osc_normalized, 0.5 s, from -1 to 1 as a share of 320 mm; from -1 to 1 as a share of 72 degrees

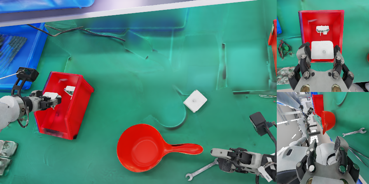R 278 -189 143, 18 94 -27, -8 -26 -96, 60. L 439 404 147, 54 -7 -84, -13 -99 0, 72. Camera 147 -203 857, 39 32 -86, 13 -95 -30

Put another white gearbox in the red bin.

[0.000, 0.000, 0.000, 0.000, 0.000, 0.000, 0.01, 0.039, -0.007, -0.291, 0.011, 0.074, -0.001, 0.49]
